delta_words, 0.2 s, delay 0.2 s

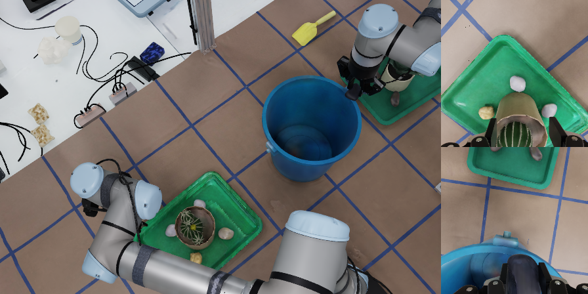R 327 1124 627, 8 100 2, 72 -5 -69, 36. L -264 1228 305, 21 98 -1, 7 0 100, 58. Camera 1454, -4 93 38, 100 4 0

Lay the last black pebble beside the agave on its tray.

R right 5 up 8 away 1 tipaway 0 close 35 L left 1 up 4 near 1 tipaway 0 close 1
